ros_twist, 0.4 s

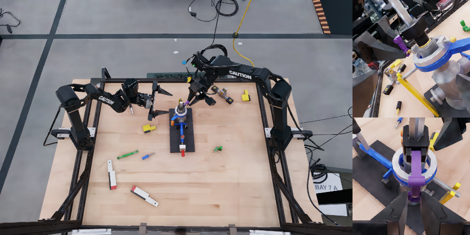R 170 -46 131, -47 57 -67, 77 64 -1, 13. L 166 54 128, -11 -98 -15, -75 18 -64, 79. Camera -300 -2 1023, 40 2 -92, 1 -100 -2

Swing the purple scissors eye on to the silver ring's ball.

right_twist: {linear: {x: -0.009, y: 0.008, z: -0.003}, angular: {x: 0.37, y: 0.30, z: 0.01}}
right_gripper: {position: 0.000}
left_twist: {linear: {x: 0.000, y: 0.000, z: 0.000}, angular: {x: 0.00, y: 0.00, z: 0.00}}
left_gripper: {position: 0.079}
